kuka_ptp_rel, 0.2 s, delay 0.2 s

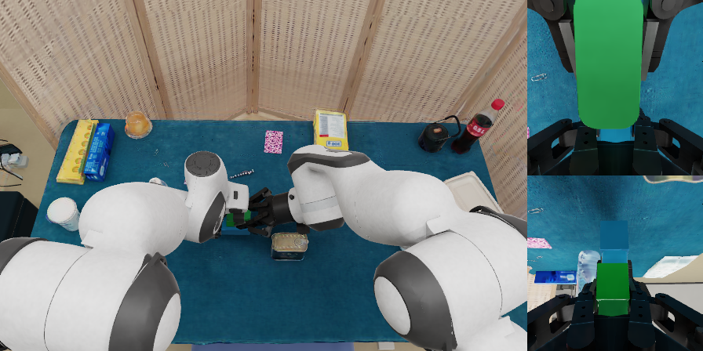R joints 11 14 13 -138 90 130 -11, 417 92 143, -3 85 -52, -100 -3 0, 29. L joints -2 2 -10 -153 0 155 31, 413 160 97, 1 -1 -100, -100 -3 -1, 29. Camera 7 41 1109, 49 0 -87, 4 -100 2

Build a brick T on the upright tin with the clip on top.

R: PTP_REL {A1 -0.02, A2 -0.13, A3 0.01, A4 -0.09, A5 -0.11, A6 -0.03, A7 0.08}
R: GRIP(0.0)
L: PTP_REL {A1 0.01, A2 -0.02, A3 0.01, A4 0.08, A5 -0.01, A6 -0.07, A7 0.03}
L: GRIP(0.0)
